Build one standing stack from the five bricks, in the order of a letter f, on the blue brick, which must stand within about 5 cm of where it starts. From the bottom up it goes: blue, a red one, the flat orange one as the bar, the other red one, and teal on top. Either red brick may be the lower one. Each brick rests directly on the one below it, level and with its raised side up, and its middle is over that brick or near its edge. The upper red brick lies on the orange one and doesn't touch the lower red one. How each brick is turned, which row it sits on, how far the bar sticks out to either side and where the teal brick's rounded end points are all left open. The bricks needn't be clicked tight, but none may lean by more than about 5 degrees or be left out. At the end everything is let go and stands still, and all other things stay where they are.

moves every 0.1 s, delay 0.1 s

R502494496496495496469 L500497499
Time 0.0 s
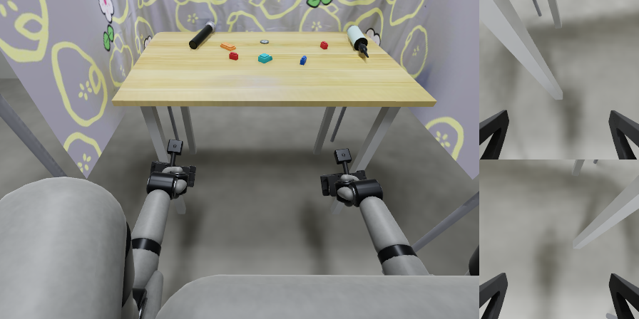C546 R586662380513570571598481501090e575604265 L445656386489565575598518499090e455604268

R505488493492490491469 L498493498500499499500
R509484492490487488481 L498489498501498499500
R512482493490487488500 L498490497
R512479495491487489500 L496491495500498499500
R512480494491486489500 L495487495501497498500e505505493
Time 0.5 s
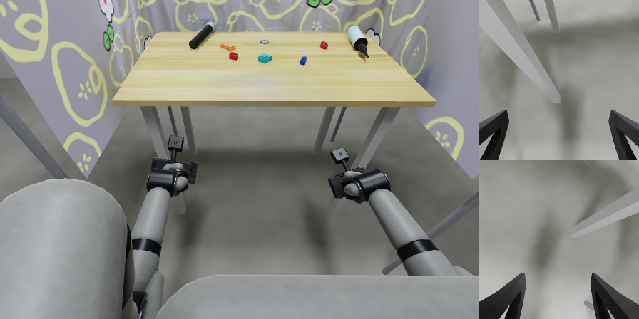C546 R586658375510578561593470523057e585599265 L447651386490564576599517499090e455604266

R512482493491486489500 L494484495502497499500e506505492
R513481494491486489500 L497485494501498498500
R513480494492486490500 L500485494501498497500
R513479495492486490500 L498483495501498497500
R513480494491485491500 L499483495501498497500
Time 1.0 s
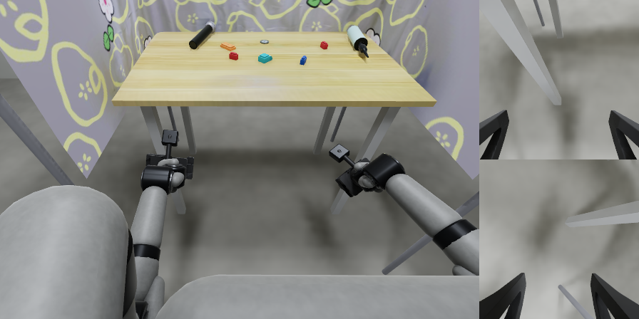C546 R588651370507586550578464552057e600586268 L446642384489561578599515503090e457606263

R513479494491485491500 L498483494502497498500
R515477496493485492500 L498483494502497498500e508504495
R512477496493485492500 L498484494501497498500
R511478496493484493500 L498483495501498498500
R510478497493483494500 L498482495501498497500
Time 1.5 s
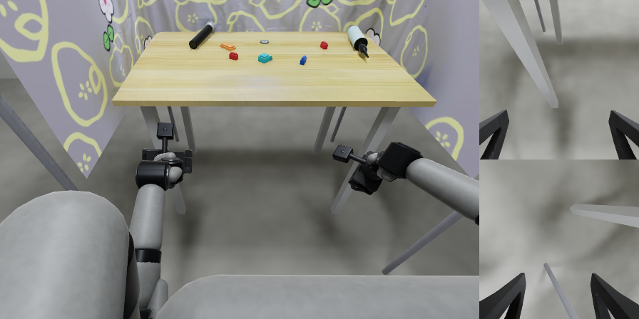C546 R592644365506593536556467576057e610569271 L447633381489559580599511506090e459608261

R512477497493483494500 L497483494501498497500
R511478496493484494500 L499483495502498497500
R510479495493483495500 L499483495502498497500
R509479495493483496500 L499483494501498497500
R510479494493483496500 L499483495501498498500e509502500
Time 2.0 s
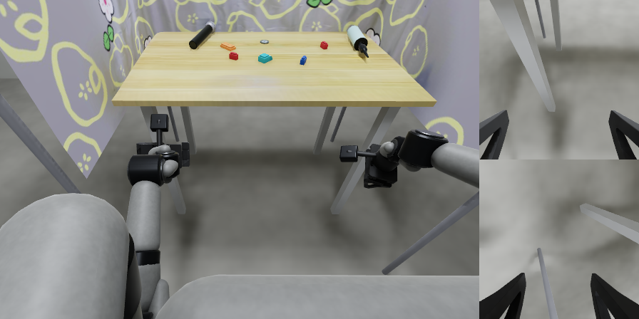C546 R595636361503597523528477593057e615554271 L447624379490557582599506509090e460608260

R510480495493483497500 L499483495502498498500e510502501
R510481494493483497500 L499485495501498497500
R511481494493483497500 L498486495501498497500
R512482493492483498500 L499487497
R512481493492483499500 L499487497501499498500
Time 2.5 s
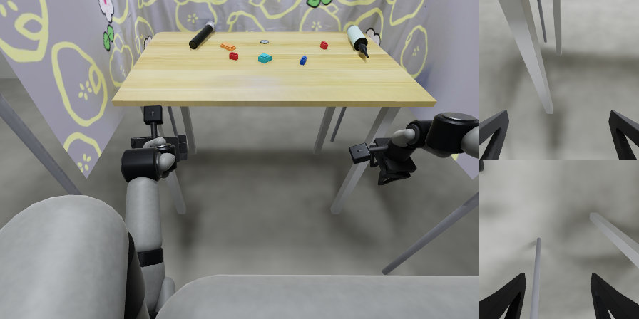C546 R597627356500600509496491599057e617545269 L447616377489555583599503512090e464609260

R510484497495488499500 L498492497
R508487500498492499500 L498494499
R506491499498493500500 L499497499
R506491499498493500500 L499496499500499499500
R507489500498494499500 L499495499
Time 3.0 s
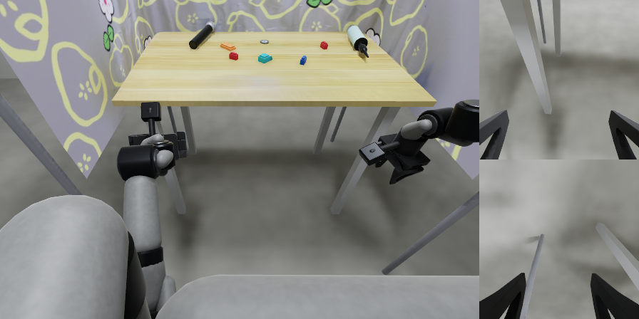C546 R599623353499600500476499597057e617541269 L447613376489554583599501512090e464609260

R505492501499497499500 L498497499
R504494502 L498499499
R503496502 L498500500
R503496502 L498500500
R503497502 L498500500
R502497502 L498500499
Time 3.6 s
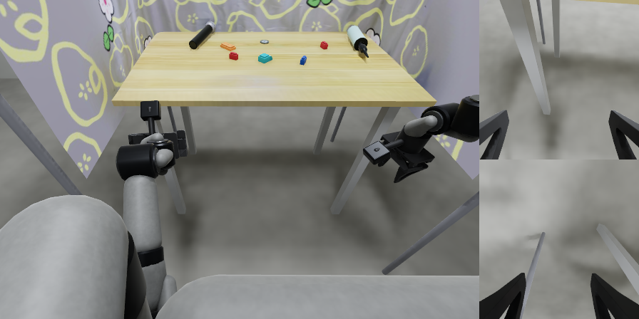C546 R600621353499600499472501596057e618540269 L447612376490554583599500512090e465609260

R502497502
R501498501
hold
hold
hold
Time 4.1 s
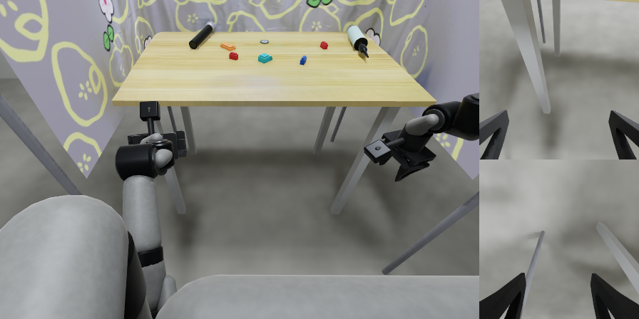C546 R600620353500600499473501596057e618539269 L447612375490555583599500512090e464609260

hold
R500493500e500493500 L500493500e501493500
R500486500e500486500 L500486500e501486499
R500480500e500481500 L500480500e501481500
R500479500e500479500 L500479501e500479500
R500480500e500479500 L501478501e500479500
R499480499e500479500 L500478500e500478499
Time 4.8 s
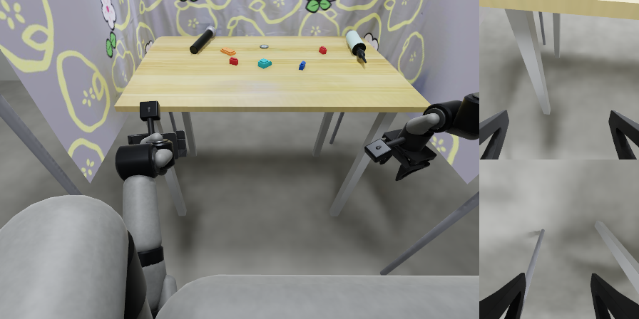C546 R601623354500600499472501596057e618543269 L447615375489555583599500513090e465612259

R499479500e500479500 L500479500e500479499
R498480499e500479500 L500478500e500479499
R498480499e500479500 L500478500e500479499
R498479499e500479500 L500478500e500478499
R498479499e500479500 L500478501e500478499
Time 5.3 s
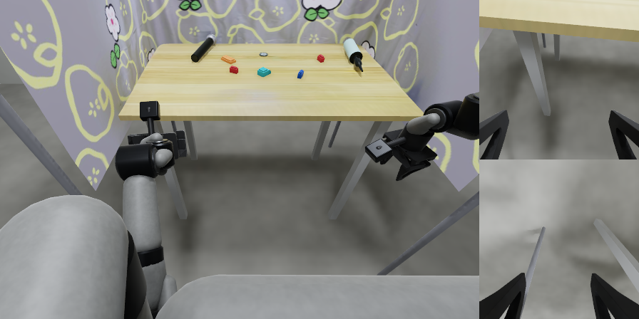C546 R601619357500600499473501596057e618539272 L447611378489555583599500513090e465608263

R498479500e500479500 L500478501e500479499
R498480499e500479500 L500479500e500479499
R498480499e500479500 L500479500e500479499
R498480499e500479500 L500479500e500479499
R498480499e500479500 L500478501e500479499
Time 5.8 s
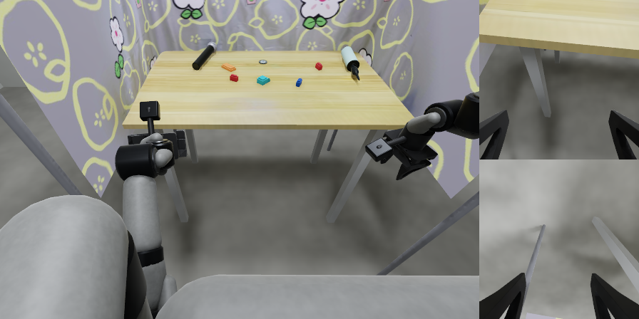C546 R599618354500600500473500596057e616538269 L445611376490555583599500512090e463607261

R498481499e500479500 L500478501e500479499
R498480499e500479500 L500478500e500479499
R498480498e500479500 L500479500e500479499
R498480499e500479500 L500479500e500479499
R498480499e500479500 L500479500e500478499
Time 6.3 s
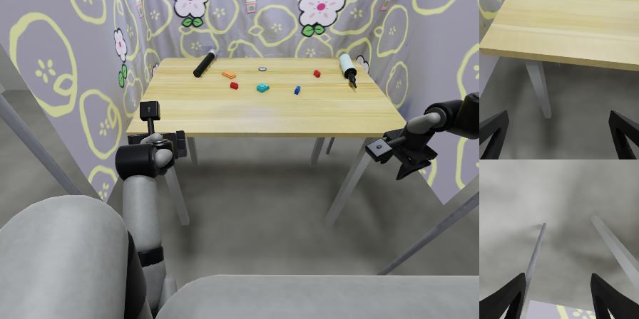C546 R599619359500600500473500596057e615539273 L445612380490555583599500512090e462609265

R498480499e500479500 L500479500e500478499
R498480498e500479500 L500478501e500478499
R498481498e500479500 L500478501e500479500
R498482499e500481500 L500481500e500481499
R498489500e500488500 L500488500e500488499
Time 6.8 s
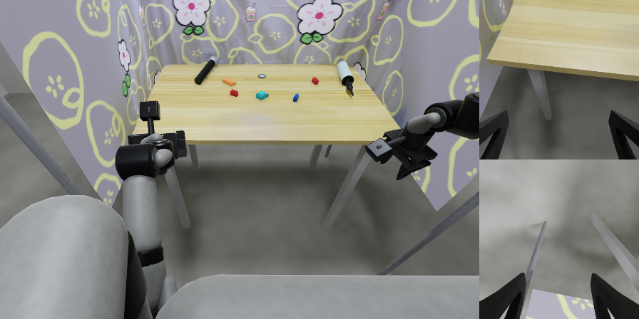C546 R605619352500600500473500596057e622540267 L451612373489555583599500513090e469609258

R498496499e500495500 L500494501e500494499
R498500499e500499500 L500498501e500498499
R498501498e500500500 Le500500499
R498501498e500500500 Le500500499
R498501499
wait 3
B505500501
B510501501
B514501501
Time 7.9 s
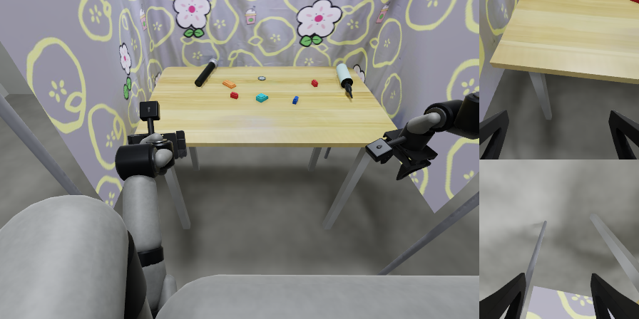C547 R599622351500600499473501596057e616542267 L445614372489555583599500513090e463611257

B518502500
B519502500
B519503500
B519503500
B519503500
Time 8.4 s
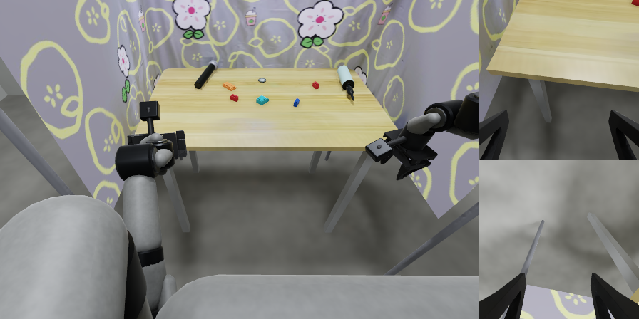C546 R600620354500600499473501596057e617540269 L446612374489555583599500513090e464609259

B519503500
B519503500
B519503500
B519503500
B519503500
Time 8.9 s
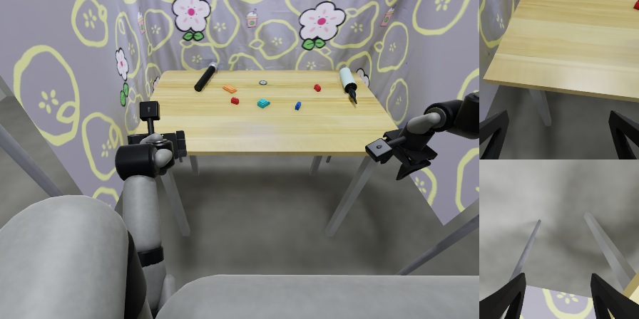C545 R600618356500600499472501596057e618538272 L446610376488555583599500514090e465607261

B519502500
B519502500
B519502500
B519503500
B519503500
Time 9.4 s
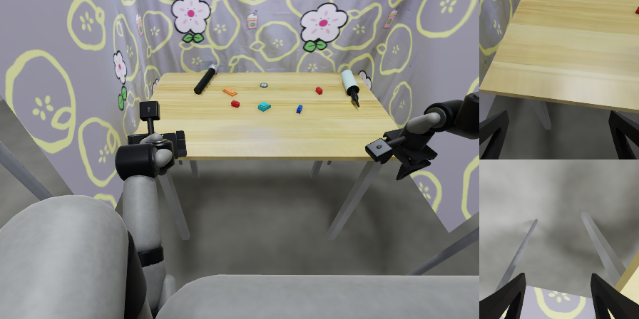C546 R601619354500600499474501596057e617539269 L447611376490555583599500512090e464608261

B519503500
B519503500
B519503500
B519503500
B519503500
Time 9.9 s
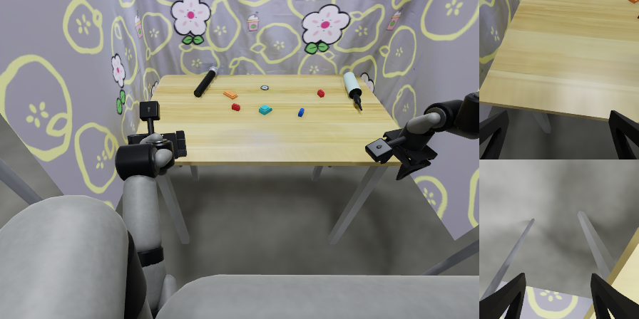C547 R603620353500600499473501596057e620540268 L449612374489555583599500513090e467609259

B519503500
B519503500
B519503500
B519503500
B519503500
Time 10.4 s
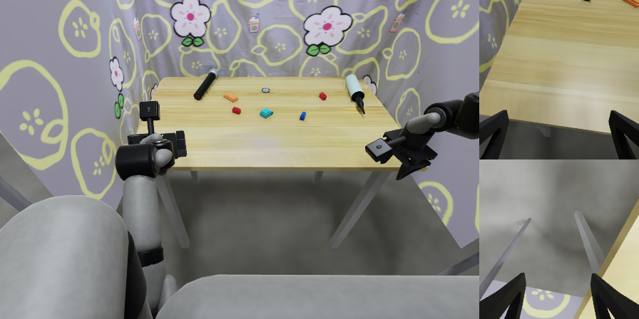C546 R601619357500600499472501596057e619539272 L447612376488555583599500514090e466609261

B519503500
B520503500
B520503500
B520503500
B519503500
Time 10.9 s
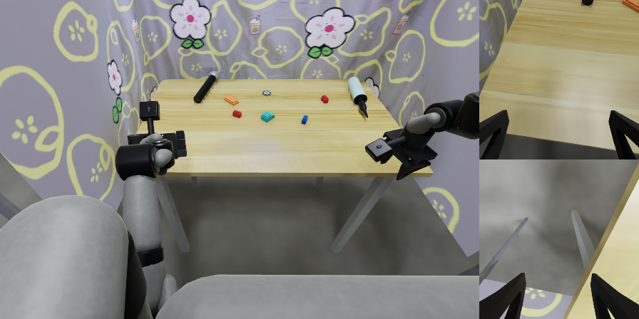C546 R601620354500600499472501596057e618540269 L447612374489555583599500513090e465609259

B519502500
B519502500
B519502500
B519503500
B519503500
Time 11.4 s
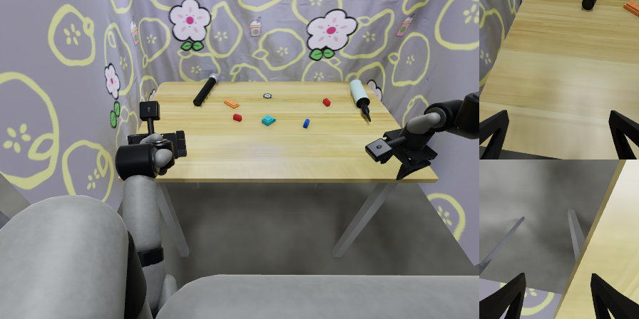C546 R601619356500600499473501596057e617539271 L446611378490555583599500512090e464608263

B519503500
B519503500
B519503500
B519503500
B519503500
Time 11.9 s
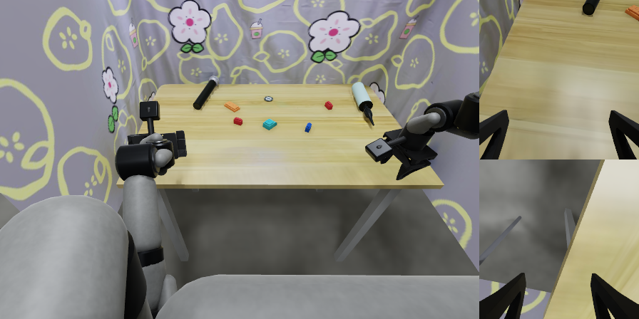C546 R601619351500600499473501596057e618539266 L447611372489555583599500513090e465608256

B519503500
B519503500
B519503500
B519503500
B519503500
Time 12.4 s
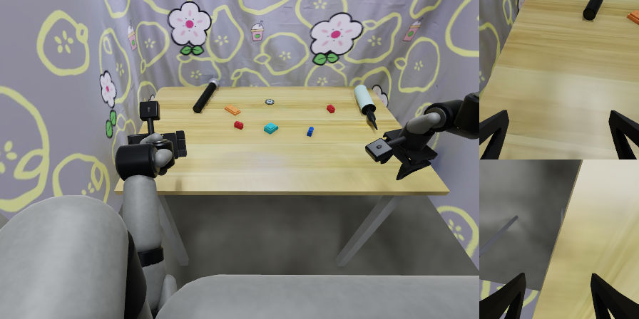C546 R600620354500600499473501596057e617540269 L446612375489555583599500513090e464609260

B519503500
B519503500
B519503500
B519503500
B519502500
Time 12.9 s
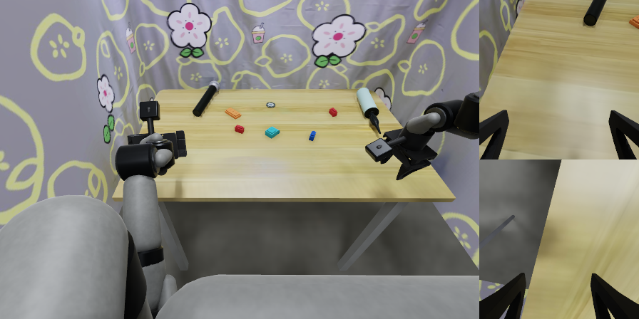C546 R601618353500600499473501596057e618538268 L447611374489555583599500513090e465608259

B519502500
B519502500
B519503500
B519503500
B519503500
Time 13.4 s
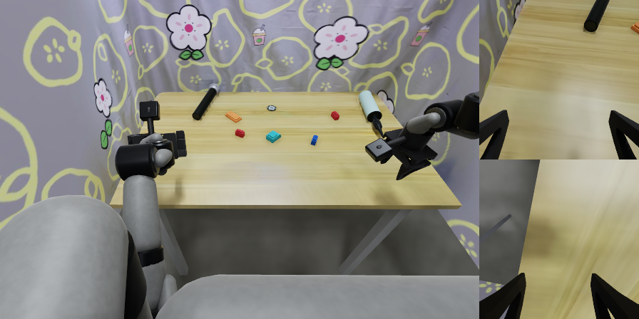C546 R601619355500600499472501596057e618539270 L447612375489555583599500514090e465609260

B519503500
B519503500
B519503500
B519503500
B519503500
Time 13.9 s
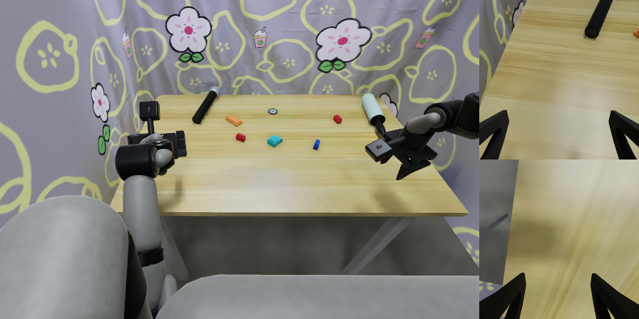C546 R604622357500600499473501596057e621542272 L450615378489555583599500513090e468611263

B519503500
B519503500
B520503500
B520503500
B519503500
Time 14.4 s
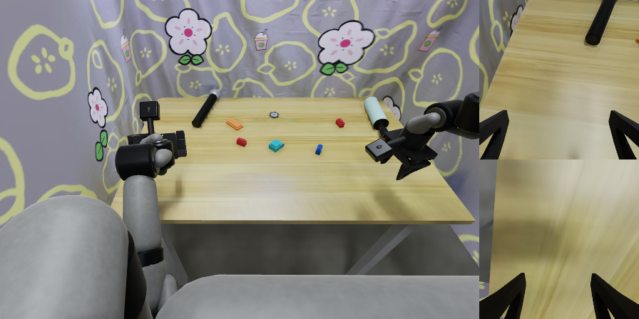C546 R597617356500600499472501596057e614537271 L442609376488555583599500514090e461606261

B519503500
B519503500
B519503500
B519503500
B519502500
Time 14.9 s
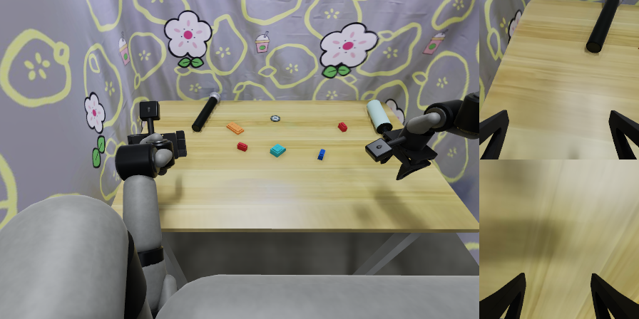C546 R600619354500600499472501596057e617539269 L445612374489555583599500513090e464609259

B519502500
B519502500
B519503500
B519503500
B519503500
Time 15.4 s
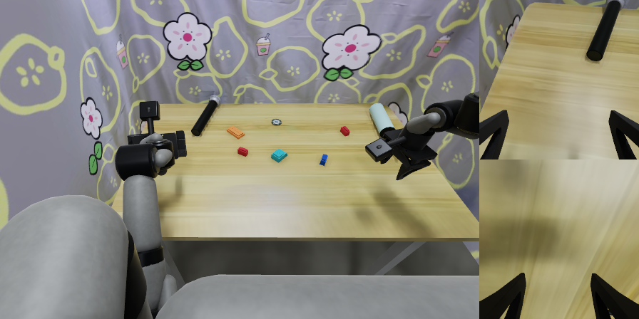C547 R598624356500600499472501596057e615544271 L444617376489555583599500513090e462613261

B519503500
B520503500
B520503500
B519503500
B519503500
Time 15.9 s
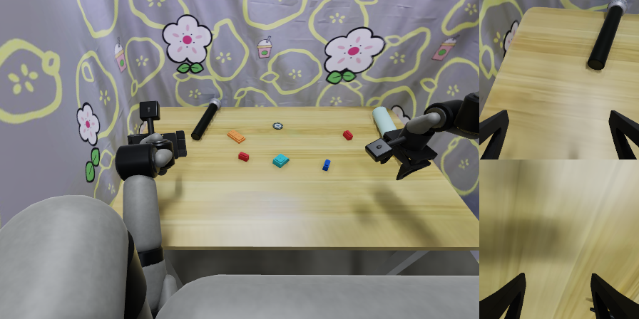C546 R602621353500600499472501596057e619541268 L448614374489555583599500513090e466611259

B519503500
B519503500
B519503500
B519503500
B519503500
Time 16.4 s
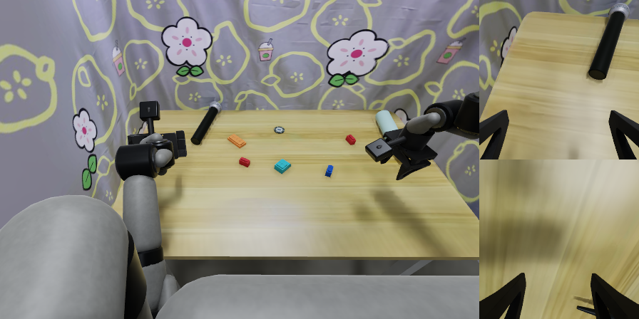C546 R599618353500600499474501596057e615538268 L444611376490555583599500512090e462607260

B519503500
B519503500
B519503500
B519502500
B519502500
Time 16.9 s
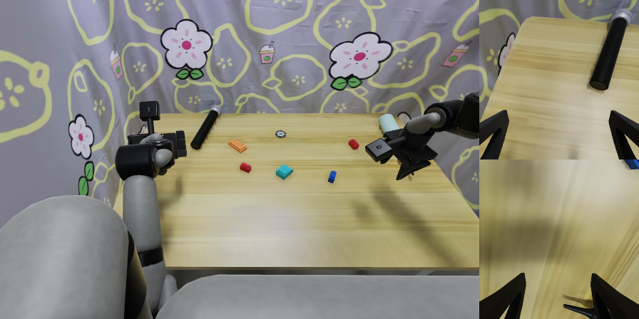C546 R600619356500600499473501596057e617539271 L446611378489555583599500513090e464608262

B519502500
B519503500
B519503500
B519503500
B519503500
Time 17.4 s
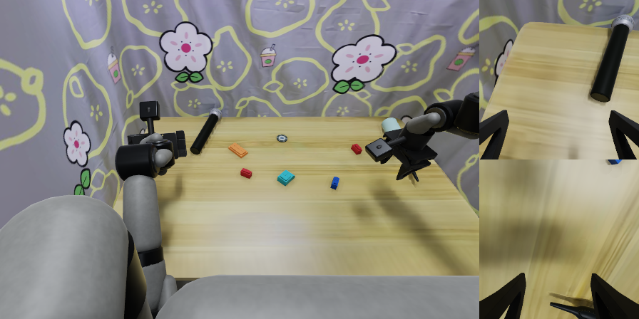C546 R601615355500600499473501596057e617535270 L447608377490555583599500512090e464604262

B519503500
B519503500
B519503500
B519503500
B519503500
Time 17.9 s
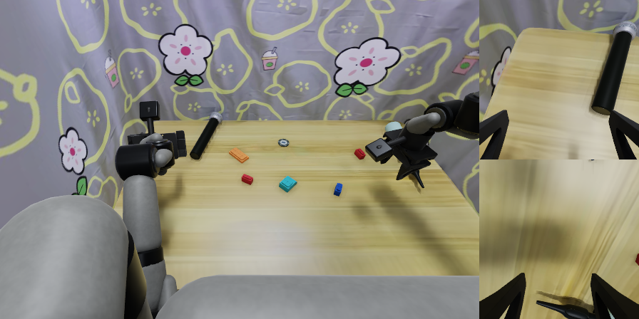C546 R602620354500600499473501596057e619540269 L448612374489555583599500513090e466609259

B519503500
B519503500
B520503500
B520503500
B519503500
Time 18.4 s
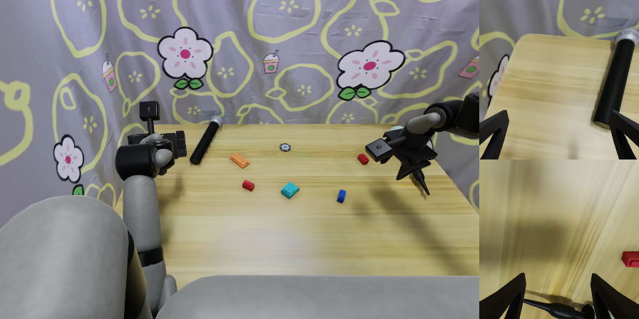C546 R603619354500600499473501596057e619539269 L448611376490555583599500512090e466608261

B519503500
B519503500
B519502500
B519502500
B519502500
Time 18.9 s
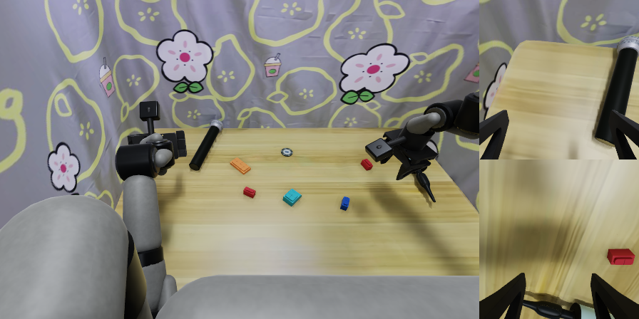C546 R601620356500600499472501596057e618540271 L447612377489555583599500513090e465609262

B519503500
B519503500
B519503500
B519503500
B519503500
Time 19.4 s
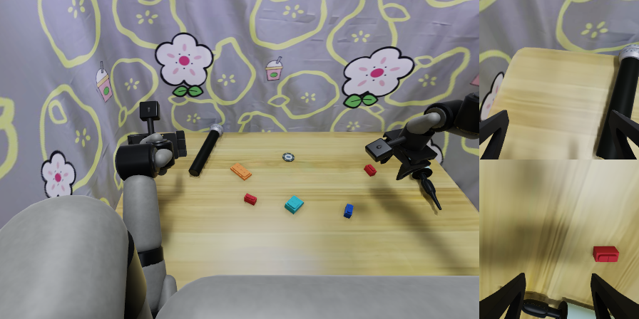C546 R599620358500600499472501596057e616540273 L444612378489555583599500514090e463609263

B514502500
B509502500
B505502500
hold
hold
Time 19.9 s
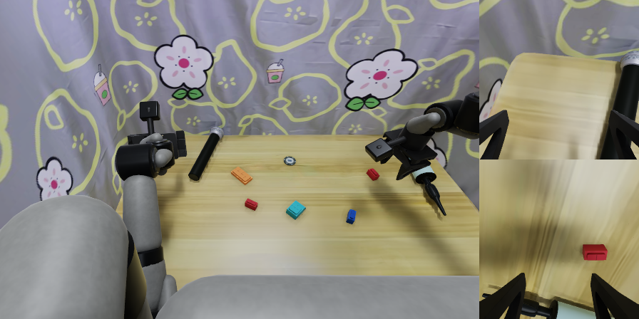C547 R602619354500600499472501596057e619539269 L447611374488555583599500514090e467608258

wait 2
R499500500e499497501
R496501501500500502500e497491504
R494502501e493484508
R495496505e491478510
R498490506e489475509
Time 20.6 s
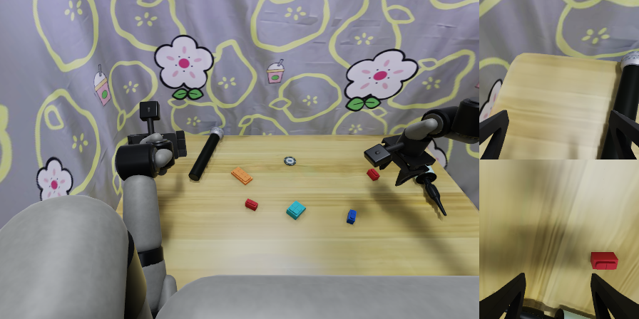C547 R601622352500600496472503596057e618536271 L447611373488555583599500514090e467608258

R503488507503499499500e490476507
R504489506e493483505
R500491506e496492503
R497495504
R498499501
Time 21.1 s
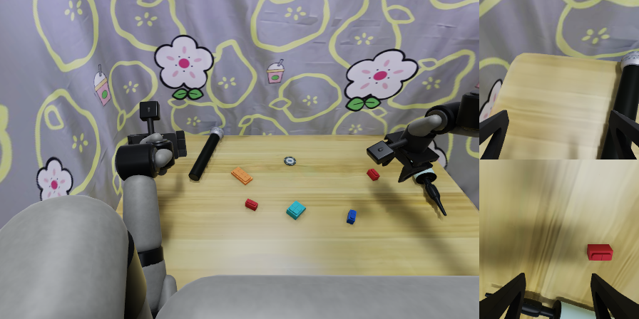C547 R603620353501600499471502596057e615528273 L447611373488555583599500514090e467608258

R498500501
R498499501
hold
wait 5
R501503510
R501507519
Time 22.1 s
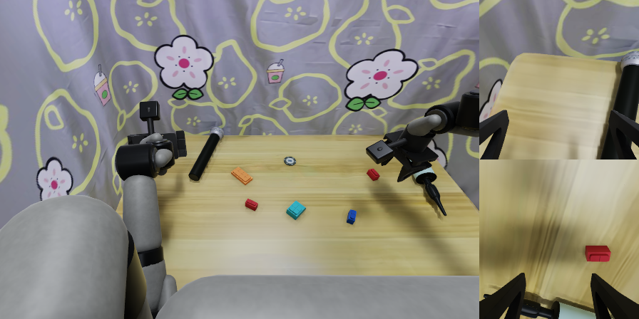C547 R602620354500600499471501596057e614529275 L447611373488555583599500514090e467608258

R501511530
R500517531
R499523523498498499500
R497523517
R498515507
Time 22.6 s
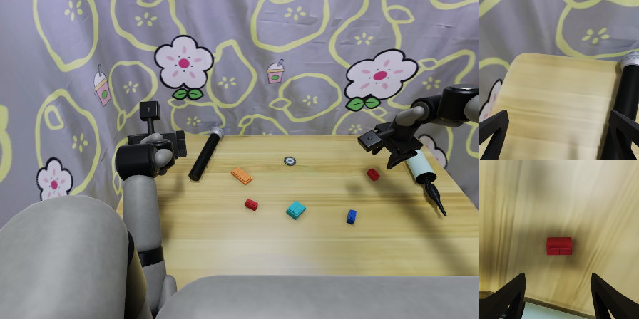C547 R603624369500600501471499596057e609537284 L447611373488555583599500514090e467608258

R500507501
R502502498
R503500499
R503500498
R503500498
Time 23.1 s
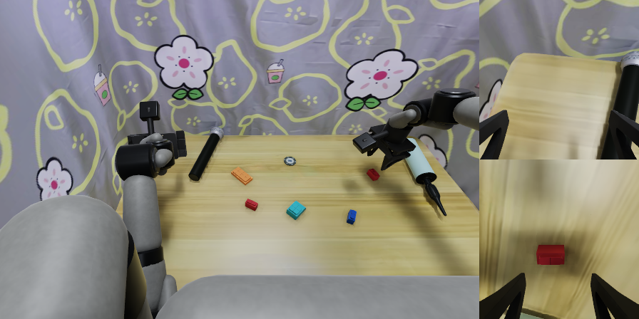C547 R602627370499600500470499595057e607540287 L447611373488555583599500514090e467608258

R503501499
hold
hold
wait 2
R502512497
R503523495
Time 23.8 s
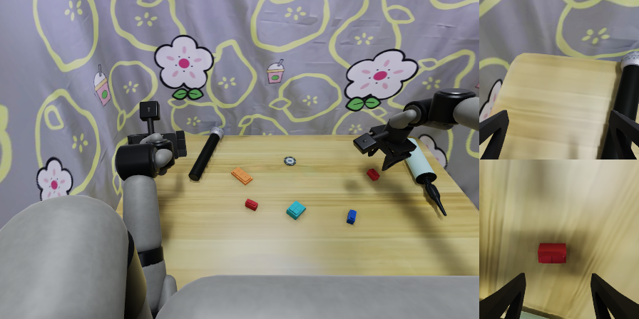C547 R603628370500600500470500595057e606541287 L447611373488555583599500514090e467608258

R503530495
R499528498
R496515502
R496507502
R498501503501500501460
